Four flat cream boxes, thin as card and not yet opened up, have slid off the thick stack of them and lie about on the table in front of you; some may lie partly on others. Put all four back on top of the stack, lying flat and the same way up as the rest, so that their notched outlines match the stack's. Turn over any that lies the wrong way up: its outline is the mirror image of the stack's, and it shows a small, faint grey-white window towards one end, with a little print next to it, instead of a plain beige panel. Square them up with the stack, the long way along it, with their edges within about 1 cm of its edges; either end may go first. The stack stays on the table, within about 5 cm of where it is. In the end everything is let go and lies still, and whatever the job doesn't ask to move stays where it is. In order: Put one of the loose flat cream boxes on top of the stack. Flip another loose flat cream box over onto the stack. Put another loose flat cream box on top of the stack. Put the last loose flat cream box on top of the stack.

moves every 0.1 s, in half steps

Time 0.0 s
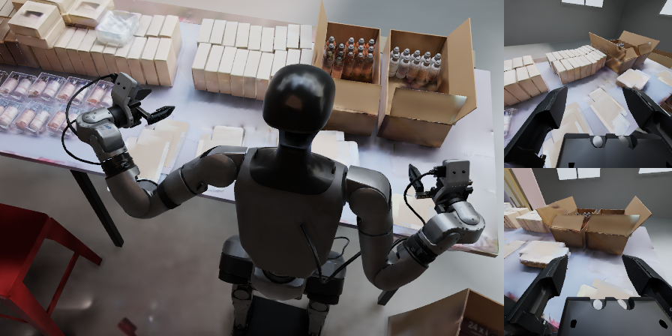C556 R597719400488526596599501512080e566727339 L445703433566528569574490433080e441709368

L492516500499496513500
L483530497499490525500
L468556492496486550500
L457572491495484566500e512490450
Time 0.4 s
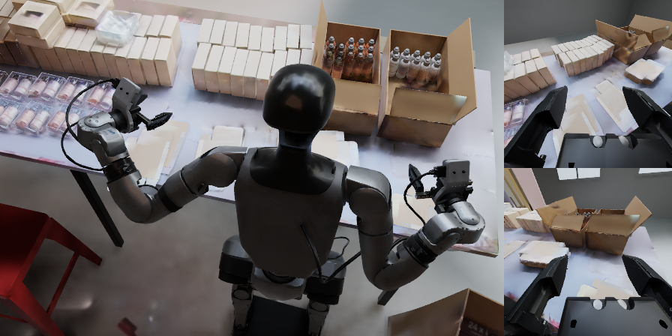C556 R597719400488526596599501512080e566727339 L441710432556540573579501439080e442710365

L448582484496484578500e517488443
L447580480499486582500
L446574475503488583494
L444572467501488585494
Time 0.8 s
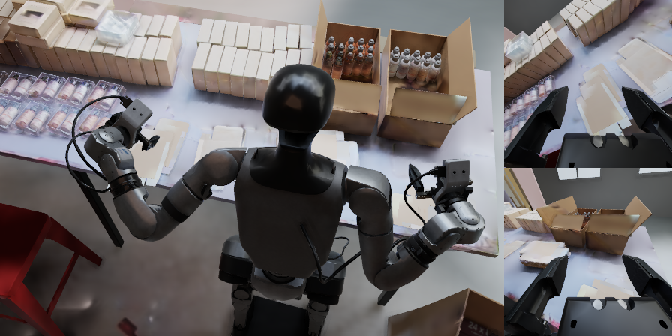C556 R597719400488526596599501512080e566727339 L433723428528559576578532446078e446710356

L443568453503490585494
L446560446504494587500
L454548436506500587490
L458544427505504585491
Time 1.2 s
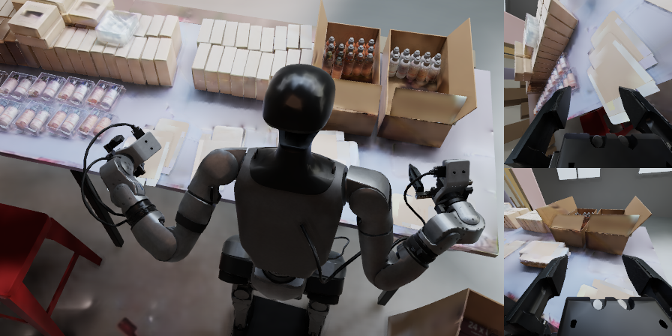C556 R597719400488526596599501512080e566727339 L422735417487560579553572454067e458715346

L472540424508510576495
L479544417506512566500
L494546424508516549500
L501548426507516535500
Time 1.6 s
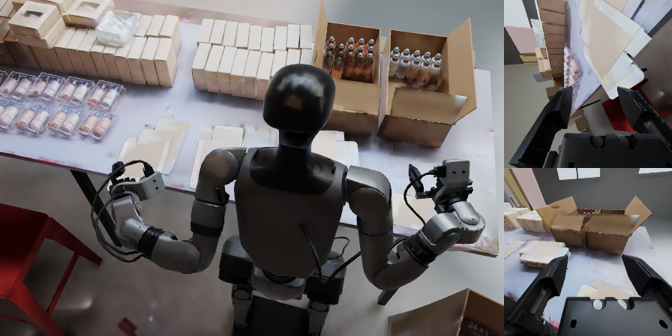C556 R597719400488526596599501512080e566727339 L418744404472547583521588457064e468717342

L511554436508516521500
L514558442508514511500
L518560451509514504500
L520562457508512498500
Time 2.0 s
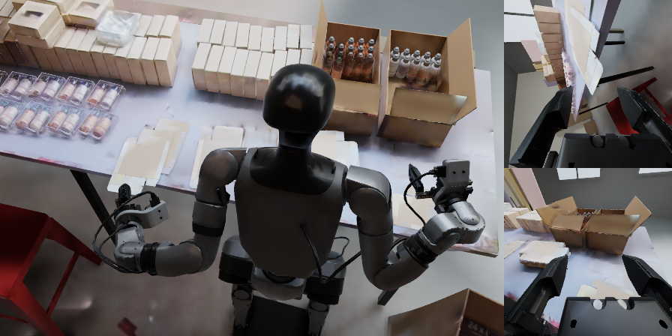C556 R597719400488526596599501512080e566727339 L421754395476540589511592462064e468719343

L519554472510514498500
L521552481509516496500
L515540511512516498500
L506530538511516502500
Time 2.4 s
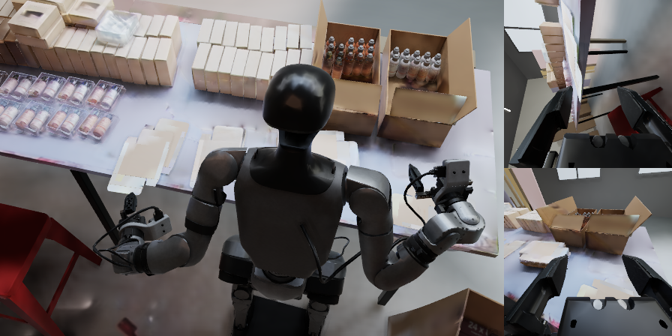C556 R597719400488526596599501512080e566727339 L423761396486532594508595469064e463720347

L496516552507510503500
L494510548
L495504526
L496498511
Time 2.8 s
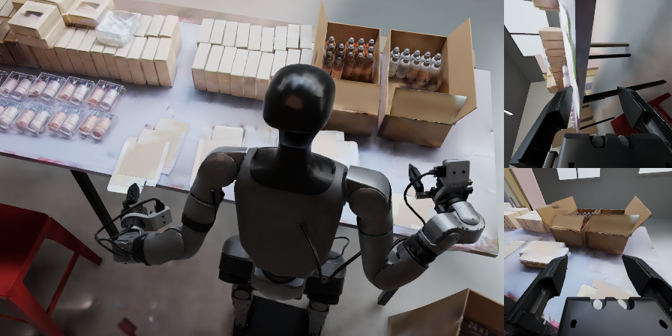C556 R597719400488526596599501512080e566727339 L423764403488531594507595470064e460723351

L496492501
L496494499
L498494498
L498494498
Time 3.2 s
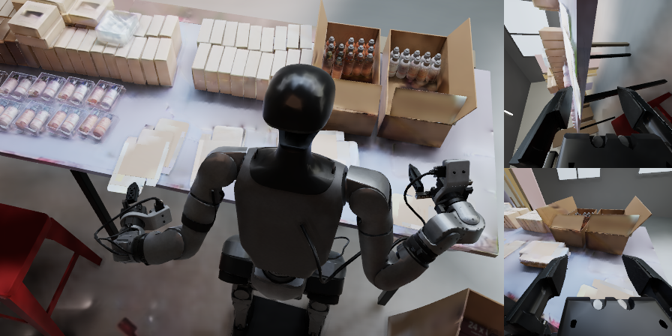C556 R597719400488526596599501512080e566727339 L423763404488530595507595470064e460722351

L498496498
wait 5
L496498499
L490494500
L489486506521500502484
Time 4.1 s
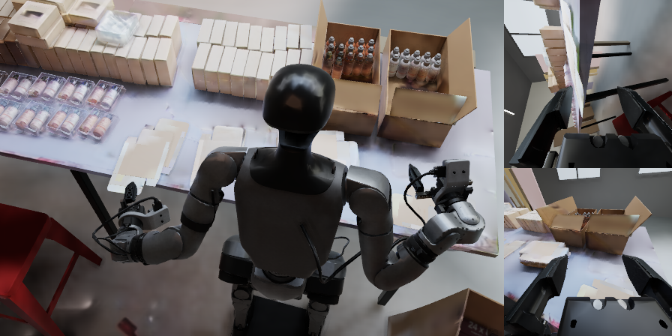C556 R597719400488526596599501512080e566727339 L421761404488528595506596472061e459722352

L493478514542500504484
L499480513546500505475
L503482505542500506483
L504488501525502503474
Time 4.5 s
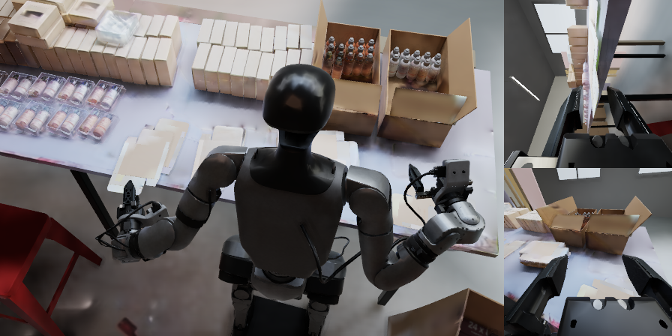C556 R597719400488526596599501512080e566727339 L420757406486501599503600499030e456723357

L504496499509502502482
L504500499500502500474
L504498501500502500482
L502498502500500498494
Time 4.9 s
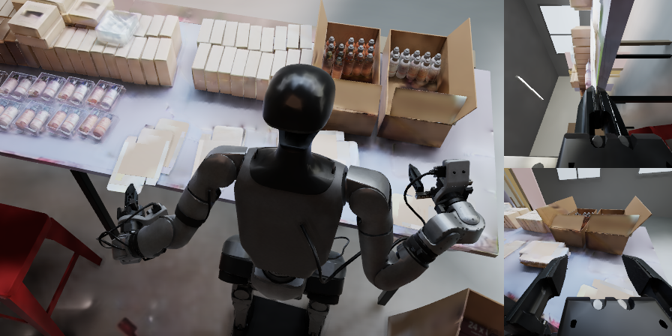C556 R597719400488526596599501512080e566727339 L421756406487499599502600501002e455723357

L502496502e496490493
L500484502e500486480
L503472505
L510454520502506500498
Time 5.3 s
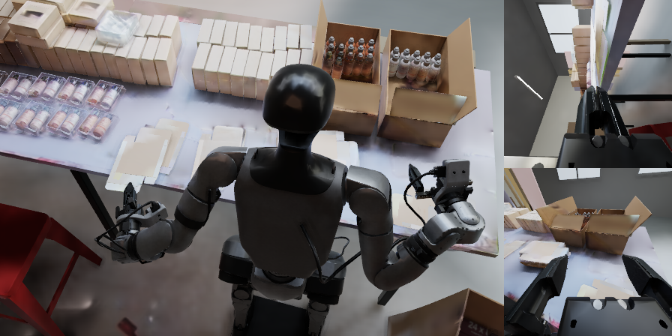C556 R597719400488526596599501512080e566727339 L421753405486501599502600500002e456721354

L516442529502510500498
L512454526504510501498
L505474515504506499498
L501494506
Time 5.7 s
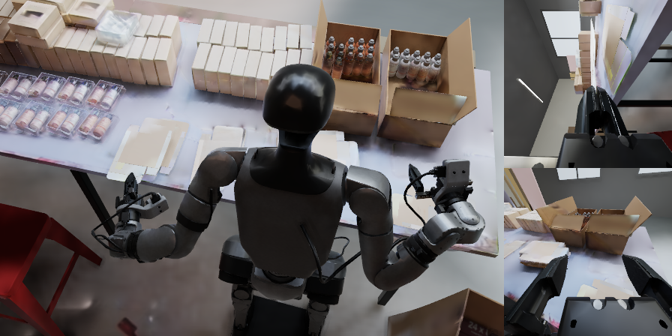C556 R597719400488526596599501512080e566727339 L422747408491499600503600501002e457720351

L499496504
hold
hold
hold
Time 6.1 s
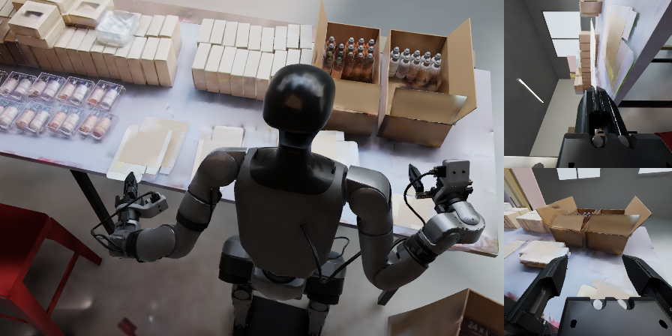C556 R597719400488526596599501512080e566727339 L422747409491499600503600501002e457719350

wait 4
R493518485495492507500 L528490508496514501498
R487536468493484514500 L557482519494528499498
R475568438487482533500 L607466533492554500498
R466590415483484546500e467470448 L641460540488570500498
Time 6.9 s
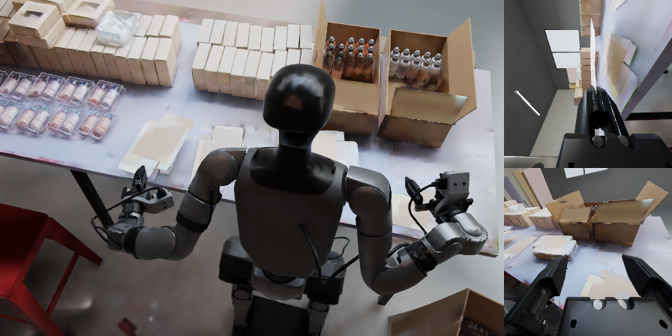C556 R594727393478529593597514519080e564725335 L433743412511504599502600496002e457717349

R462592398484500561500e452460436 L659462536488576500498
R460580396488514568500 L660462534492576502498
R470558412494530571500 L647472527494568501498
R480544422496538568500 L635478519496560501498
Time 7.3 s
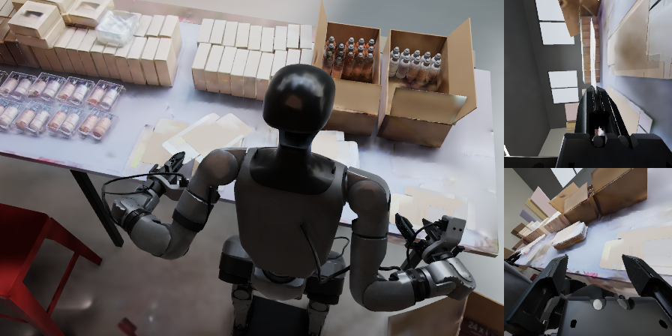C556 R588741375475527593585553507080e556719326 L458737418551510586497599491002e455715349

R493536438500544567500 L621486514498552498498
R501536447500548567500 L615490513500550498498
R512542461497552566500e494486489 L619492514500550498498
R519550463493554565500e500488490 L625494513500550498498
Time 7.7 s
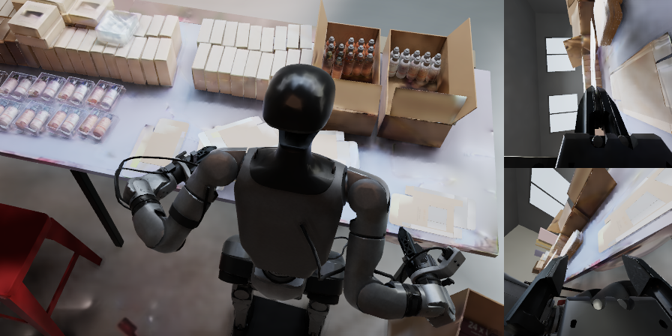C556 R588748367493521597557581487080e553717324 L478736421574511566493599491002e452717354

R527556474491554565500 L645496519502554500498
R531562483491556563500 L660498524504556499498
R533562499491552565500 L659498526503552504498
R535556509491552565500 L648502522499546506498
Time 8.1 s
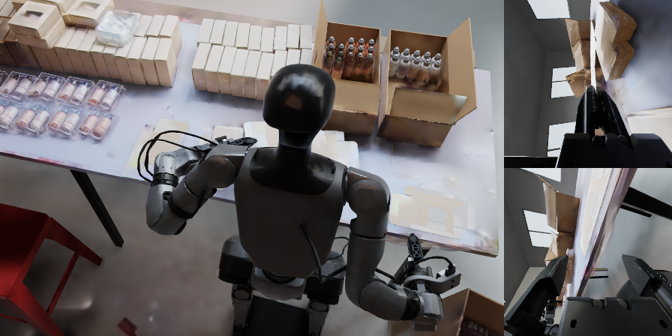C556 R592758367511526596522594472080e554719326 L500735426590511543489599497002e451723366

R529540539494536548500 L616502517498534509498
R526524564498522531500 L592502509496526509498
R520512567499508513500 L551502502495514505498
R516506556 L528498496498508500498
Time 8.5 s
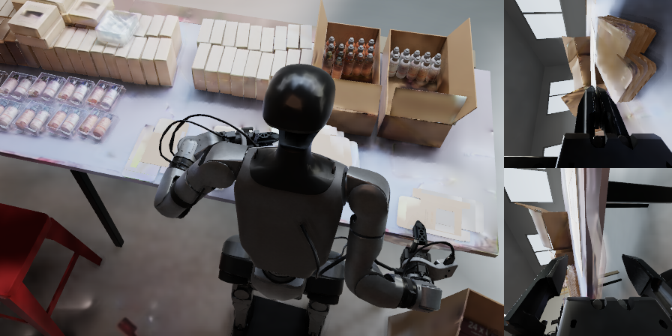C556 R597764379519531593495595469080e555726334 L516736429595518527482598498002e452727379

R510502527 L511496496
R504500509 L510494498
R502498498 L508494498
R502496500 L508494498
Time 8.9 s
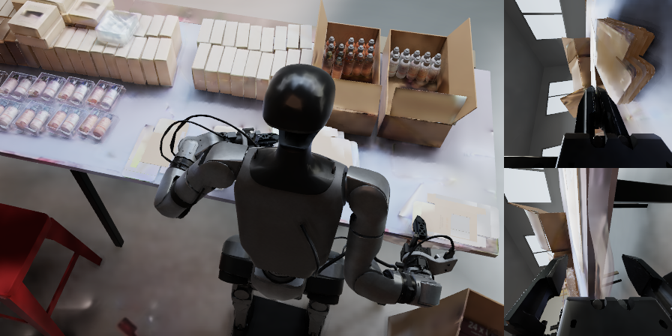C556 R598765382519533593494595468080e556728336 L516736429595518526482598497002e452727379

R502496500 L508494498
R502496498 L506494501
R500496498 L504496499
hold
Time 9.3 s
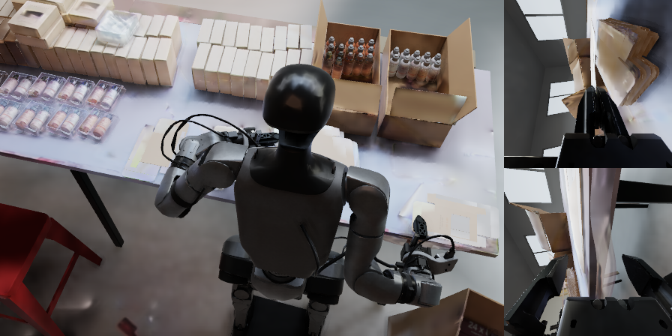C556 R598764382520532593494595468080e556728336 L517736429595517526483598498002e453728380

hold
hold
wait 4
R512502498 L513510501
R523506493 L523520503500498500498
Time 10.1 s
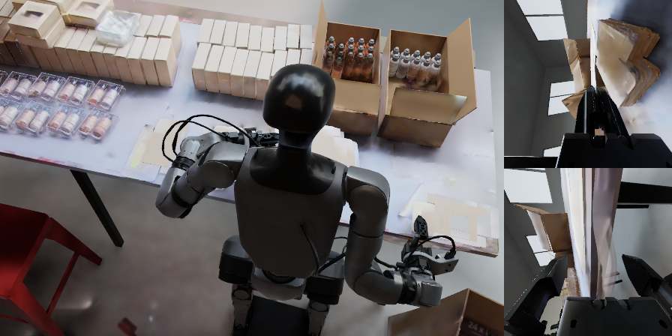C556 R599764381520532593495595469080e556727336 L518736429595516526483599499002e453728380

R533512491 L526524505
R529516492 L519528504
R518528496 L511520502499498515514
R506540499 L504516501499500525508
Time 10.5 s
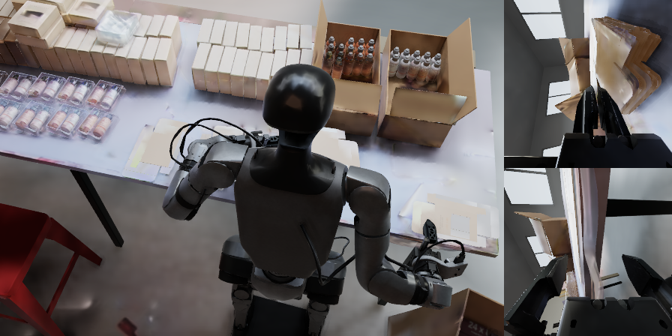C556 R604766380521531593494595469080e562726336 L521740429594521527479598498008e456730380

R498540500 L502510502500500539513
R498534500 L502510500499502545507
R496524493496500501500 L500514500500500547509
R493522485494502501500 L498518498500500547506
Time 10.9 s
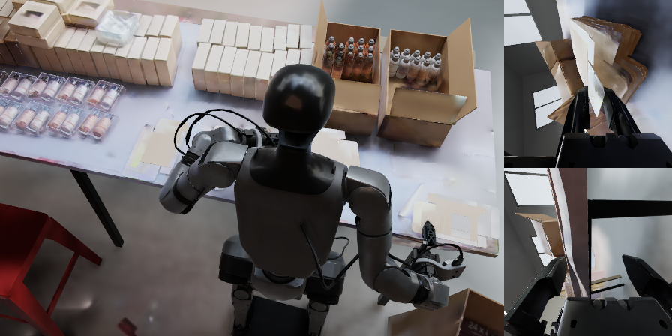C556 R604768380522527594495596474080e564727337 L521742430585545527454589499020e454729383

R488520472492504502500 L481512498500500531500
R484522462493506504500 L465506497499500515500
R483522457493508504500 L447500499
R483522457495508503500 L442490504
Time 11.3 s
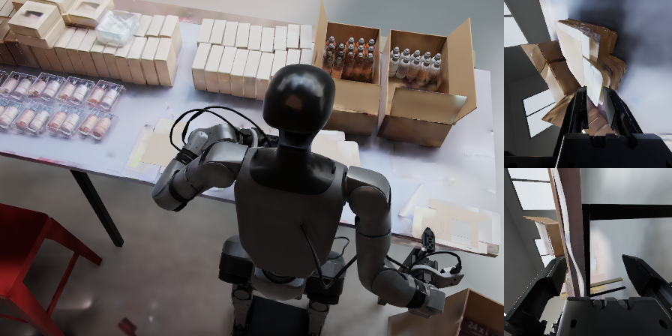C556 R603768375526525593495597476080e563726336 L515744428580553527445583499022e451726383

R483522457493510504500 L457492507
R483522457493508504500 L479494506
R485506468495506503500 L493496506
R488492480498502502500 L495500505
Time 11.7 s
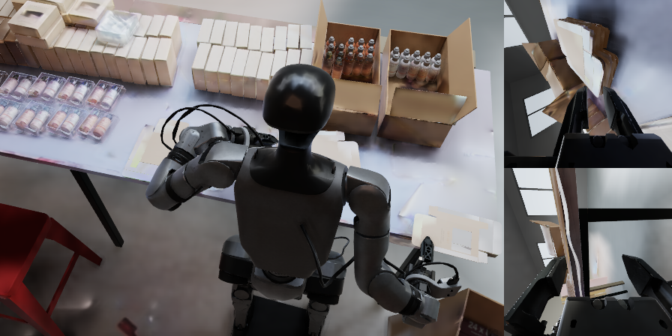C556 R602768371531523592495597477080e561725334 L512743429581553527446584499022e448723382

R491470486512506498485 L495500503
R493452487527512492485 L495502503
R500448492536516486475 L496502503
R503456495536516484482
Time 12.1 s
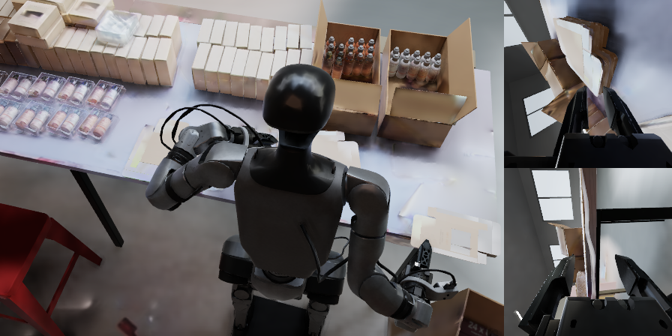C556 R600761368538509592497600492054e556725333 L511743429580553527445584499022e448723382

R504476501520512490475
R503490505509506496483
R504494511502502498474
R505496515500500500482
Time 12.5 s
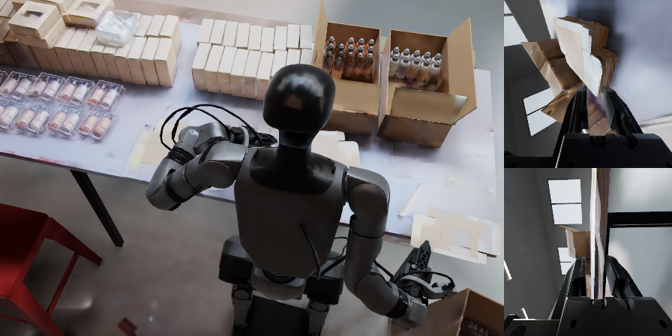C556 R601759369542501591500600499022e555726333 L511743429580553527445584498022e448723382

R502496512498500500475
R502496508498498500483
R501496504500500500495
R502498500
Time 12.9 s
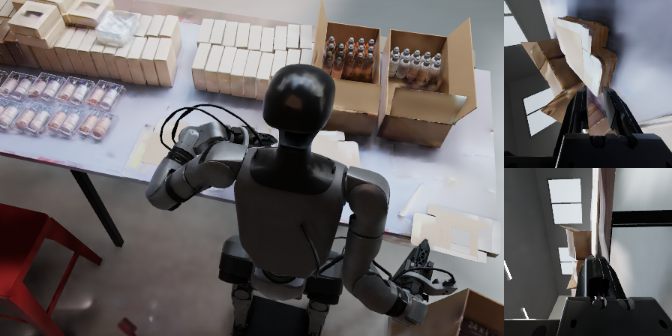C556 R601758371542501591500600499002e554726334 L511743429580553527445584498022e448723382

R502484498
R500472498
R499452513498484500499
R497442527498470500499
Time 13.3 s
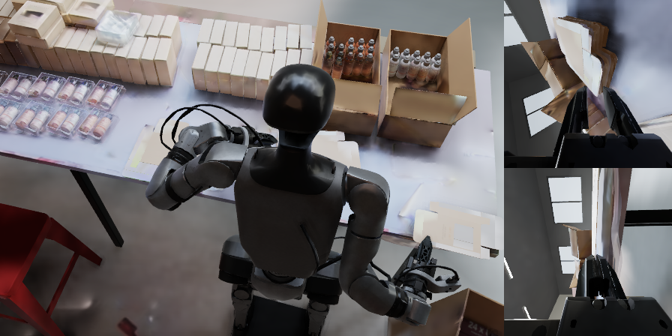C556 R601754371541501591500600499002e552725332 L511743429580553527445584499022e448723382

R499460523500474500499
R498482511500488500499
hold
hold
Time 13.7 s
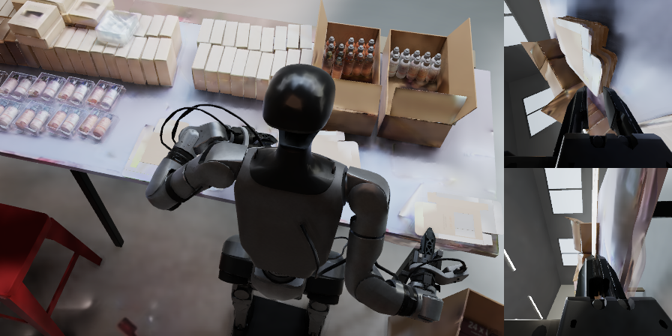C556 R601748374530501595501600499002e555724331 L511743429580553527445584499022e448723382

hold
hold
R498492509492490489499 L475494499502498498500
R498480519485480479499 L451488500501494494500
R493464536474464454499 L406486491501480484505
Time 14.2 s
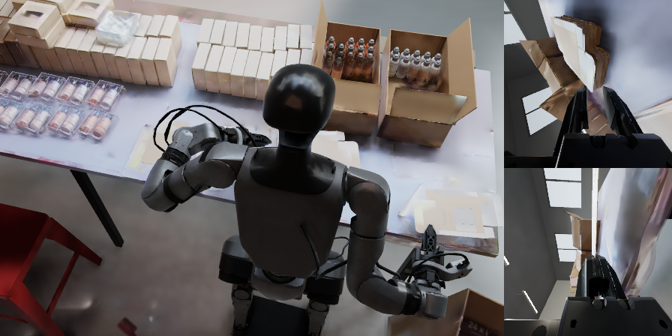C556 R601746375523504597510599494002e556723330 L506743428580552529447584497023e446721378

R490456549467454439499 L378484482501466473505
R486450558464450426499 L353488469501454473511
R484450561467450419499 L345486463502450479508
R480454561470450414499 L343484453497448486513
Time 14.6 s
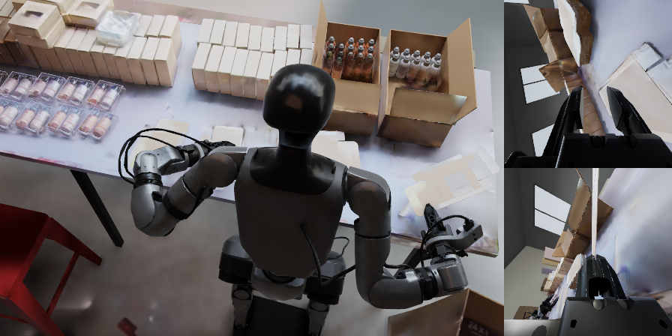C556 R599737385499519598554583485002e561720328 L481742422576542549462591482035e447716361

R478458560472450414499 L348482446496446489509
R474460561476450413499 L364486447494450491512
R473462559480450412499 L377490448494452493508
R471468557486450413499 L394498453495458497509e506464468
